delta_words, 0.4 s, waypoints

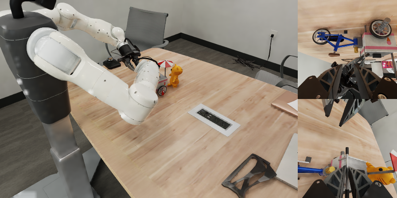R 18 638 1086, 7 59 80, 64 -64 42, 5. L -70 603 1131, 50 51 -70, 82 -2 58, 22. Camera 752, 0 58 81, 100 0 0

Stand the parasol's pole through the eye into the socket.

R right 15 up 1 away 12 tipaway 0 close 5 L right 0 open 1
